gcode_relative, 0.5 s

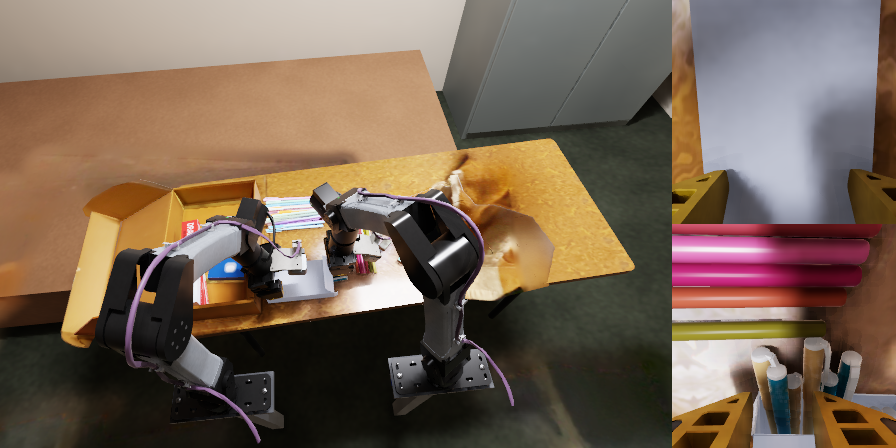R 277 -36 26, -2 15 -99, -100 -7 1, 27. L 245 105 41, -1 -31 -95, -100 1 1, 60. Camera -128 -14 854, 53 -3 -85, -10 -99 -2

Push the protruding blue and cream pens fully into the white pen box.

T1 G91 G1 X33.3 Y-12.0 Z11.4 A-0.8 B-0.3 C-1.5 S0.0
T2 G91 G1 X0.0 Y0.0 Z0.0 A0.0 B0.0 C0.0 S60.4
